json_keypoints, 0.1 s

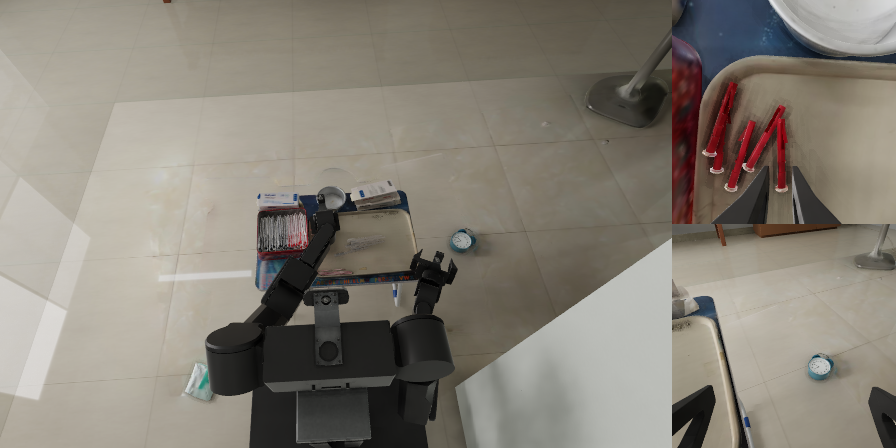R 392 -366 87, 88 -37 -29, -39 -92 -1, 99. L 562 14 34, 36 4 -93, 11 -99 0, 14. Camera -197 -27 1294, 52 0 -85, -4 -100 -2
{"right": {"points": [286.5, -321.0, 122.9, 415.5, -310.9, 88.3, 368.7, -420.4, 86.7]}, "left": {"points": [518.9, 10.0, 146.2, 563.6, -2.6, 34.3, 559.8, 31.4, 34.2]}}

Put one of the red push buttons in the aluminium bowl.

{"right": {"points": [282.6, -325.7, 121.7, 411.4, -316.2, 86.5, 364.4, -425.6, 86.0]}, "left": {"points": [520.7, 11.4, 146.0, 564.9, -2.1, 33.9, 561.0, 32.6, 33.6]}}
